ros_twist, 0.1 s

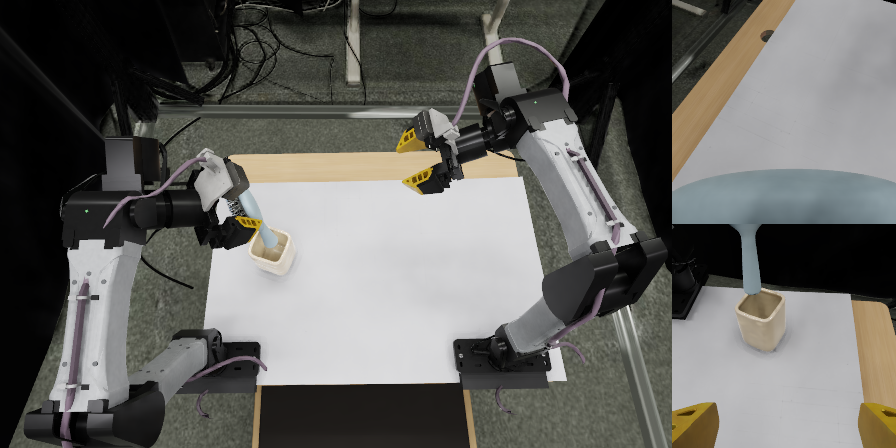R 310 -87 304, -8 89 -45, 100 10 1, 60. L 233 188 312, 31 -74 -60, -91 -41 4, 70. Camera -37 34 900, 37 1 -93, -1 -100 -1

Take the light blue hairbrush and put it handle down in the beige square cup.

right_twist: {linear: {x: 0.000, y: 0.000, z: 0.000}, angular: {x: 0.00, y: 0.00, z: 0.00}}
right_gripper: {position: 0.061}
left_twist: {linear: {x: -0.004, y: 0.008, z: -0.001}, angular: {x: 0.03, y: 0.00, z: 0.01}}
left_gripper: {position: 0.029}
